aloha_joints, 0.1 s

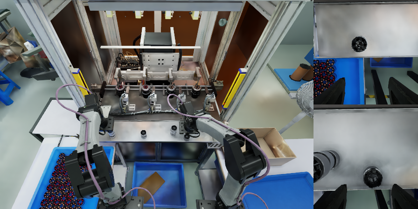R joints 24 103 70 -37 9 20, 373 -95 93, 36 -2 -93, 3 -100 3, 48. L joints 22 87 72 -56 6 18, 318 335 176, 33 2 -94, 4 -100 0, 48. Camera -103 60 876, 64 3 -77, 5 -100 0
[0.377, 1.520, 1.248, -0.979, 0.107, 0.318, 0.54, 0.418, 1.802, 1.218, -0.653, 0.157, 0.349, 0.54]

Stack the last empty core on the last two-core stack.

[0.377, 1.520, 1.248, -0.979, 0.107, 0.318, 0.55, 0.391, 1.800, 1.146, -0.583, 0.128, 0.318, 0.55]
